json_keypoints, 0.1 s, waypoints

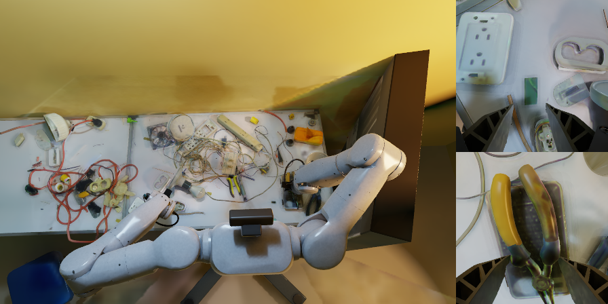R 224 -239 63, 0 -1 -100, -16 -99 1, 51. L 179 360 68, 13 22 -97, 87 -50 0, 35. Camera 7 51 1341, 31 0 -95, -3 -100 -2
{"right": {"points": [223.8, -238.1, 183.4, 229.8, -203.8, 63.2, 218.5, -273.9, 63.6]}, "left": {"points": [164.1, 333.9, 184.4, 203.4, 346.6, 68.4, 155.5, 374.3, 68.4]}}

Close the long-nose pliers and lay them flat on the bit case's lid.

{"right": {"points": [222.0, -239.1, 165.4, 224.6, -223.6, 45.4, 218.9, -254.8, 45.4]}, "left": {"points": [163.6, 334.5, 183.7, 204.2, 346.7, 67.9, 155.3, 374.8, 67.5]}}
